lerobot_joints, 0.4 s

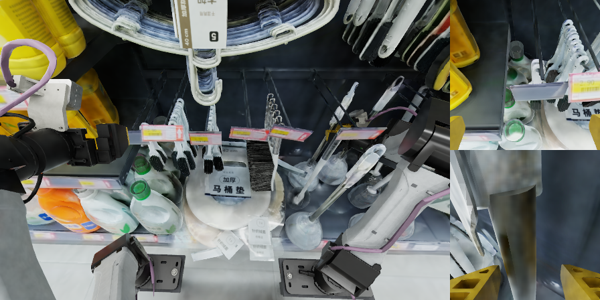R joints -36 125 64 24 -66 -33, 459 -376 357, 80 54 -25, 56 -83 -2, 47. L joints 40 40 65 -65 33 24, 193 274 598, 84 -2 -55, -1 -100 1, 94. Camera -58 6 862, 63 3 -77, 3 -100 -1
{"right_j1.pos": -35.8, "right_j2.pos": 124.9, "right_j3.pos": 64.3, "right_j4.pos": 24.0, "right_j5.pos": -65.6, "right_j6.pos": -32.8, "right_grip.pos": 49, "left_j1.pos": 40.0, "left_j2.pos": 40.1, "left_j3.pos": 64.8, "left_j4.pos": -65.4, "left_j5.pos": 33.1, "left_j6.pos": 24.4, "left_grip.pos": 100}

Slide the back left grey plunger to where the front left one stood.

{"right_j1.pos": -35.4, "right_j2.pos": 130.9, "right_j3.pos": 65.5, "right_j4.pos": 28.6, "right_j5.pos": -68.0, "right_j6.pos": -33.4, "right_grip.pos": 48, "left_j1.pos": 40.0, "left_j2.pos": 40.1, "left_j3.pos": 64.8, "left_j4.pos": -65.4, "left_j5.pos": 33.1, "left_j6.pos": 24.4, "left_grip.pos": 100}
